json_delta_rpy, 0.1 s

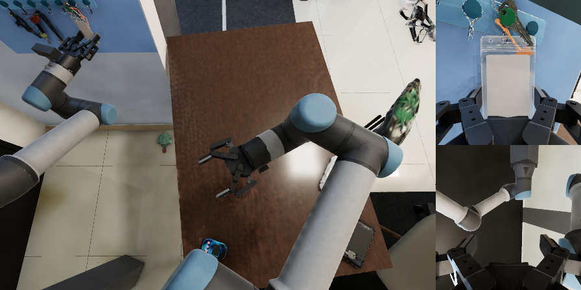R 583 -109 302, -75 66 -7, -66 -75 -1, 85. L 913 478 235, 100 -5 0, -5 -98 21, 64. Camera 508 -160 846, 29 11 -95, 35 -94 0

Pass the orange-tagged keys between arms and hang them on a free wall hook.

{"left": {"position": {"x": 0.8, "y": 0.5, "z": -1.7}, "grip": 0.28}}
